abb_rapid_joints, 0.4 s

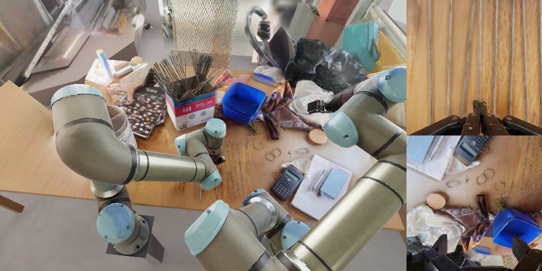R joints 44 -127 110 -96 -69 -41, 380 -369 422, 50 0 -87, 0 100 0, 88. L joints 30 -81 127 -136 -90 115, 332 -3 35, 0 0 -100, 11 -99 0, 3. Camera -156 16 997, 57 3 -82, 9 -100 3
T_ROB_R: MoveAbsJ [44.2,-126.6,110.2,-96.1,-69.5,-40.7], vmax, fine, tool0;
T_ROB_R: g_MoveTo 87.6;
T_ROB_L: MoveAbsJ [30.1,-81.2,127.3,-136.1,-90.3,114.5], vmax, fine, tool0;
T_ROB_L: g_MoveTo 3.0;

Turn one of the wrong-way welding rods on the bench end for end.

T_ROB_L: MoveAbsJ [30.8,-79.3,127.2,-137.8,-90.3,117.7], vmax, fine, tool0;
T_ROB_L: g_MoveTo 0.0;
